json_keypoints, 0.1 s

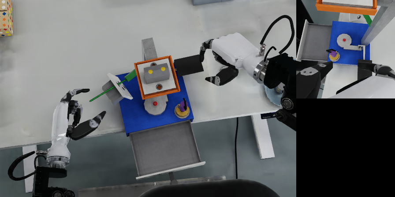R 441 -113 243, -12 62 -78, 97 25 4, 39, tips -15 115 193, -15 180 201, -26 128 150, -48 134 144, -69 139 137. L 401 156 149, 54 -83 10, 84 55 0, 65, tips 57 113 194, 59 198 201, 60 136 146, 80 139 136, 101 145 128. Camera 95 35 1181, 29 -1 -96, -5 -100 0
{"right": {"points": [455.7, -187.6, 335.8, 412.1, -120.9, 241.3, 469.5, -106.0, 243.9], "thumb": [-15.0, 114.7, 192.7], "index": [-15.5, 179.7, 200.9], "middle": [-26.3, 127.7, 149.8], "ring": [-47.8, 134.2, 143.6], "little": [-68.8, 139.5, 137.5]}, "left": {"points": [335.9, 256.2, 136.9, 436.9, 179.6, 148.8, 365.3, 132.9, 148.9], "thumb": [57.1, 112.8, 193.8], "index": [58.6, 198.3, 201.2], "middle": [59.8, 135.5, 146.3], "ring": [79.8, 139.4, 136.4], "little": [100.7, 144.7, 128.5]}}

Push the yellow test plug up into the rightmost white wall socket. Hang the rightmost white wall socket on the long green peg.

{"right": {"points": [486.7, -199.8, 301.3, 446.6, -147.6, 196.0, 509.1, -132.0, 199.6], "thumb": [-15.0, 115.2, 192.6], "index": [-15.5, 179.3, 200.9]}, "left": {"points": [335.9, 256.3, 136.9, 438.5, 180.7, 148.7, 363.7, 131.9, 148.8], "thumb": [57.2, 113.7, 193.8], "index": [58.7, 197.8, 201.3]}}
